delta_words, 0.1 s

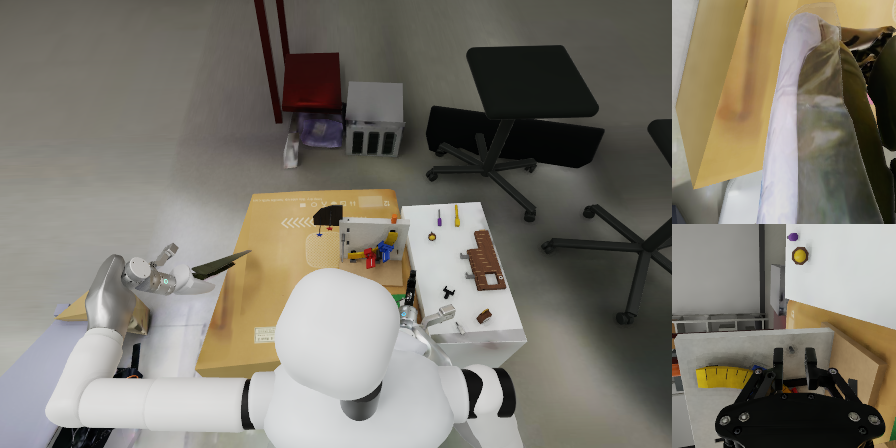R 227 1173 599, 24 23 94, 4 97 -25, 19. L -406 1137 527, 47 86 21, 83 -51 23, 70. Camera 1250, -1 83 56, 100 1 0

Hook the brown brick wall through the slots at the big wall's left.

R right 29 up 3 near 5 tipnear 1 cw 2 tipleft 5 open 1 L right 0 tipaway 0
